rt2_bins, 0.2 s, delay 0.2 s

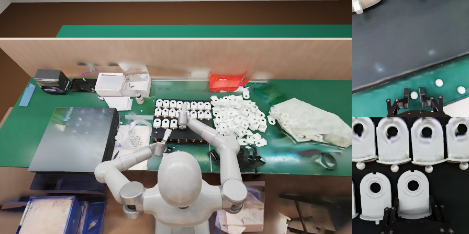R 571 -28 104, 31 -1 -95, -7 -100 -1, 54. L 420 102 20, 39 -14 -91, -33 -94 0, 21. Camera -81 14 1349, 51 1 -86, -3 -100 -2

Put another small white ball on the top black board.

0 129 128 130 128 127 128 7 129 128 129 128 128 128 255
